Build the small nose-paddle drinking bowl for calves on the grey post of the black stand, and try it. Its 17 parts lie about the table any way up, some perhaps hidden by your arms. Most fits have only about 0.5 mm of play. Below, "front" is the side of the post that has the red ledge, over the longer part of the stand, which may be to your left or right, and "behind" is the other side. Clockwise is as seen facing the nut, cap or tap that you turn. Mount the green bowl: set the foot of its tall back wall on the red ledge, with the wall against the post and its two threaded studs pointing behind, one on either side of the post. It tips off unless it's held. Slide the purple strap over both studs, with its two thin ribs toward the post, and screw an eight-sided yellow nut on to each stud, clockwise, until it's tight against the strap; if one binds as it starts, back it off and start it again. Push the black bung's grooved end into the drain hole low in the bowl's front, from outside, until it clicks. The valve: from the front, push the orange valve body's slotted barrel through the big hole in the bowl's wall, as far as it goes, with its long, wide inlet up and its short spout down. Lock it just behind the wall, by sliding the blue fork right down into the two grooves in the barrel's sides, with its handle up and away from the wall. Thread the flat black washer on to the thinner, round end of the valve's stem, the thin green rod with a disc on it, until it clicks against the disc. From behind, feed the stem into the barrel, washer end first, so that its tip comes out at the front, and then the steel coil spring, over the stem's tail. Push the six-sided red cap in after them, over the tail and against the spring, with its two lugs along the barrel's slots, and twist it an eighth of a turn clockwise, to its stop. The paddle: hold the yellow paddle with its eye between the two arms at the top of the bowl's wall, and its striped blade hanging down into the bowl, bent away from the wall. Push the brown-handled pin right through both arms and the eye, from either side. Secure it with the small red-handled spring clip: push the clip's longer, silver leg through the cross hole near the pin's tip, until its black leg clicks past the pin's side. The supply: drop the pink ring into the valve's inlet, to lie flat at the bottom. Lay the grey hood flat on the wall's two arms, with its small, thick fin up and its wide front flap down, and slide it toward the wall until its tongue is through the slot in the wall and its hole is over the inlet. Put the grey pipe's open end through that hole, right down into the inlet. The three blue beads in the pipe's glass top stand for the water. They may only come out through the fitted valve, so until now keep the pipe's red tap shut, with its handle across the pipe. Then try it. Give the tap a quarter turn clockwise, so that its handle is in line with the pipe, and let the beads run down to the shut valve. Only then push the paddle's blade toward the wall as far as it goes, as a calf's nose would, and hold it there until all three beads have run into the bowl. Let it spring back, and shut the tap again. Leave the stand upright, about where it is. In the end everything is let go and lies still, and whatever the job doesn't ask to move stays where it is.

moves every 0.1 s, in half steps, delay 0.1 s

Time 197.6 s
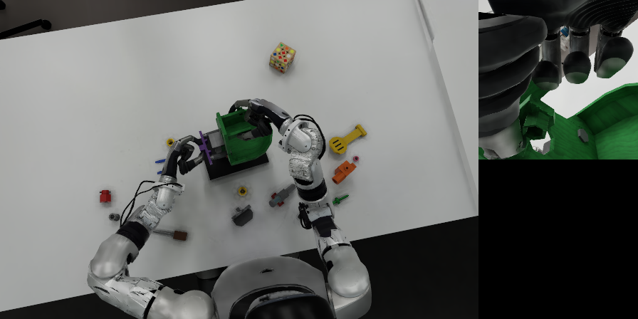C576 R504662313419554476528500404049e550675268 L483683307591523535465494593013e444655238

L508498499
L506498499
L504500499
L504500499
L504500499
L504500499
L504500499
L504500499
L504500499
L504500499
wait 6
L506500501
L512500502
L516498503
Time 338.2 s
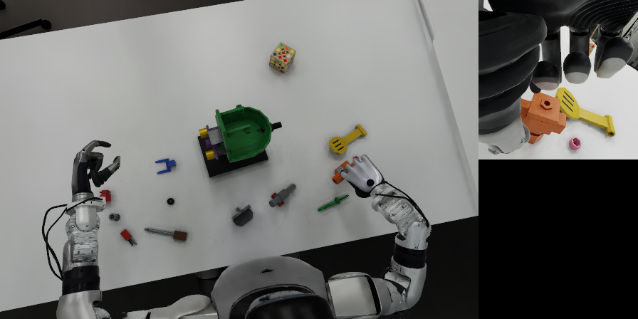C576 R579696290519597516562501421041e593676228 L436663299566541563438483576027e439647215

R500514547
R505528538
R506534521
R506536511
R503536505
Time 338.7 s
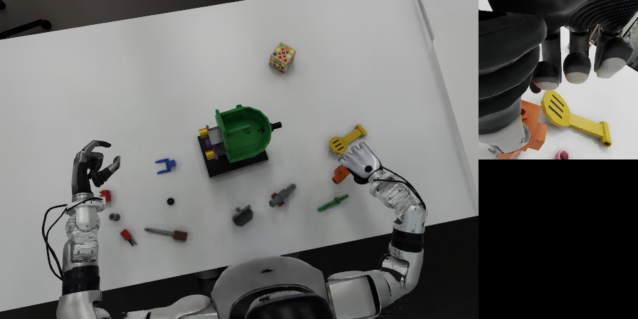C576 R579699298518597516561502421041e593676234 L436663299566541563438483576027e439647215

R503534505
R501522504500498498496
R502512502
R498504502
hold
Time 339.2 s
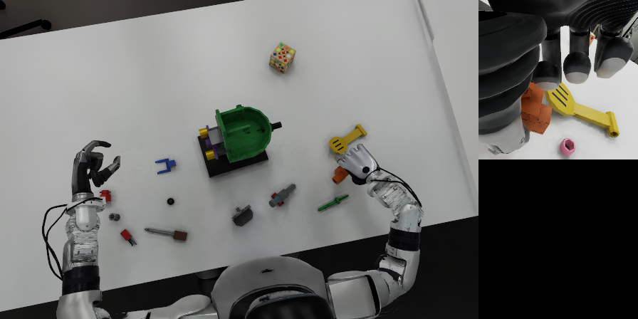C576 R580704299518597515562501421041e592678234 L436663299566541563438483576027e439647215

hold
hold
R500502502500500498494
R500500502500500498494
R498500502
hold
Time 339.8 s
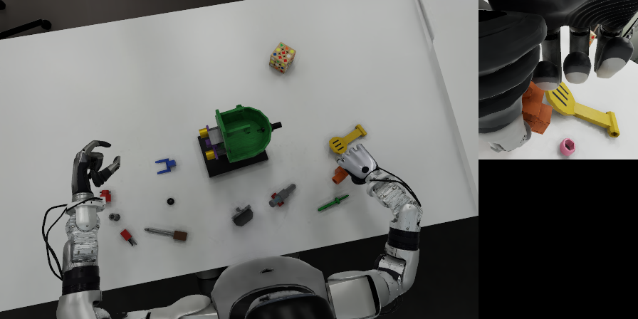C576 R580704299519597515562500421035e592678234 L436663299566541563438483576027e439647215

hold
hold
R502500500500500500484
R500500500500500500484
R500500500500500500489
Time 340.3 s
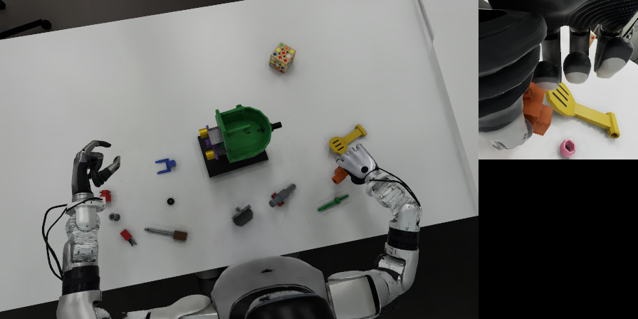C576 R579704299519597515562500421032e592678234 L436663299566541563438483576027e439647215

R500500500500500500489
R500500500500500500489
R500484500
R500468500
R498442500
R498422502
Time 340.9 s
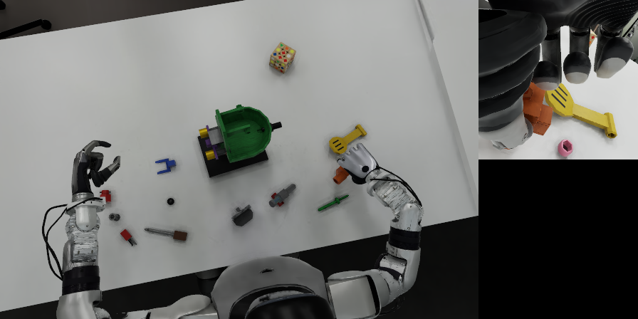C576 R580702299521597514562498421032e592677235 L436663299566541563438483576027e439647215

R498442502
R496470499
R498490500
R500492500
R500494500
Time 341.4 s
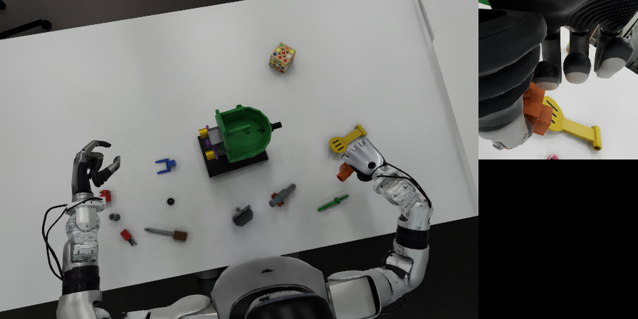C576 R579694299520597515562499422032e594673236 L436663299566541563438483576027e439647215

R500494500
hold
hold
hold
hold
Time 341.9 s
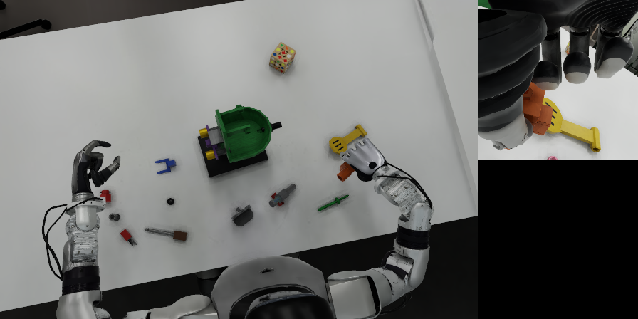C576 R579693299519597515562500421032e594673237 L436663299566541563438483576027e439647215

hold
R487482516494502513490
R474464534487506528490
R462460540479508539490
R461470534474508542490
R458476529472506540490
R459478527472506540490
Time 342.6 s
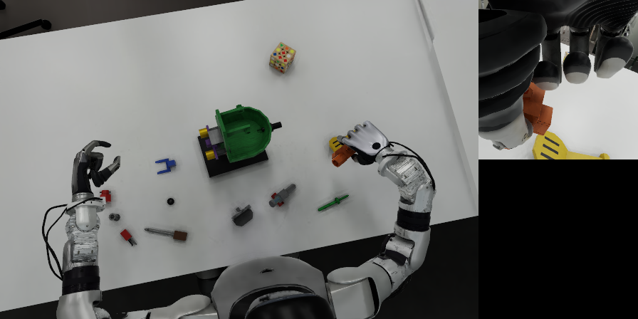C576 R573684307498600506558506418031e593669246 L436663299566541563438483576027e439647215

R455482524474506540490
R453484522474508540490
R449486521477508538490
R447486521477506538490
R444488518477506538490
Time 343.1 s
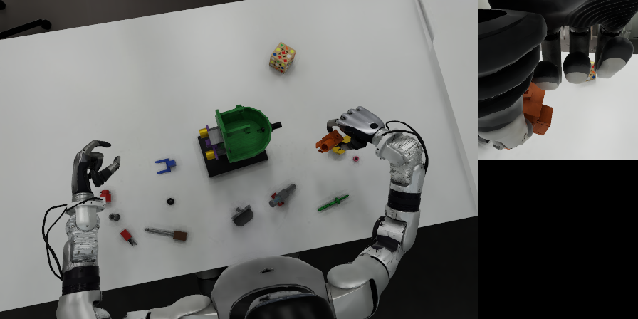C576 R563679312469595491550508414031e589668255 L436663299566541563438483576027e439647215

R442488516477506538490
R439490513479506539490
R436490515479506539490
R432490514479506539490
R430488514481506537490
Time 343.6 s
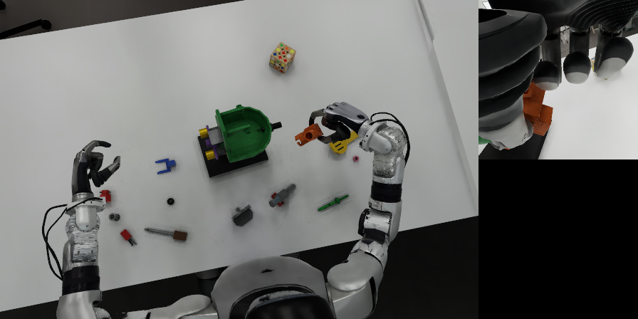C576 R551677315441578478543507410031e582671260 L436663299566541563438483576027e439647215

R427488511481506537490
R421486510483506538490
R417484511481506537490
R415484511481504537490
R413482511483504536490
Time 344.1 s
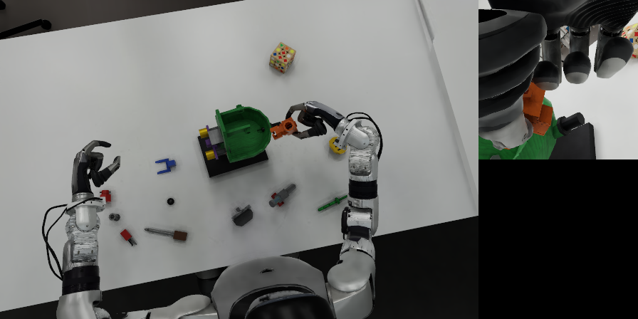C576 R535676318420553472534503406031e574676262 L436663299566541563438483576027e439647215

R413484511484504534490
R436484507490502523490
R442484506493500517490
R444486504495500515490
R449488501496498513490
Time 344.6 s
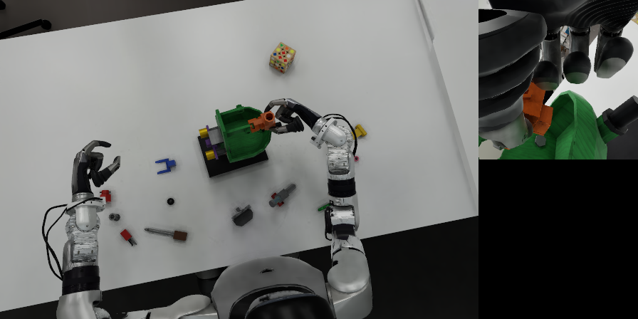C576 R522674320409530472529499404031e565679264 L436663299566541563438483576027e439647215

R456490498499498508490
R458490494
R457490492502496502490
R465488492504496501490
R469490492504496499490
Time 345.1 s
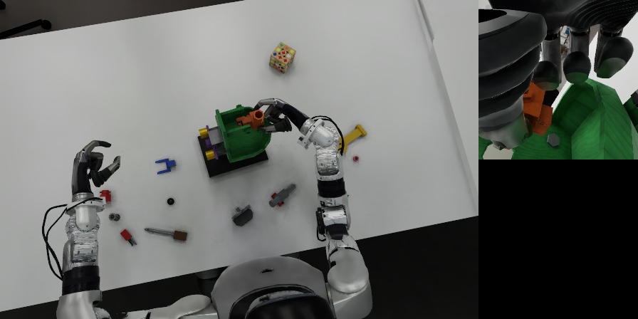C576 R516673320407523472528497404031e561680264 L436663299566541563438483576027e439647215

R469490490507496497490
R465492490507494497490
R465494490507494495490
R469496490505496495490
R471494491505494497490
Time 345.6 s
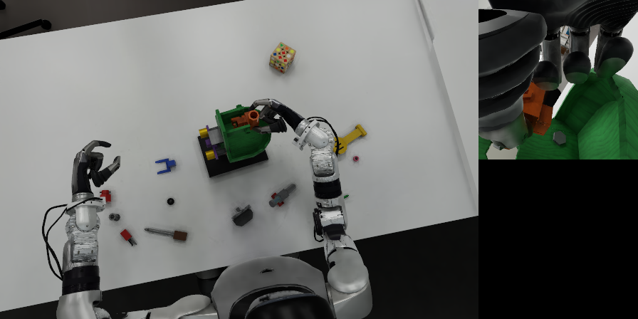C576 R513673320406522473527497404031e559680263 L436663299566541563438483576027e439647215

R474494489505494497490
R475494489504492499490
R475494489505492497490
R475494489505492497490
R475494489504492499490
R479494490504492499490
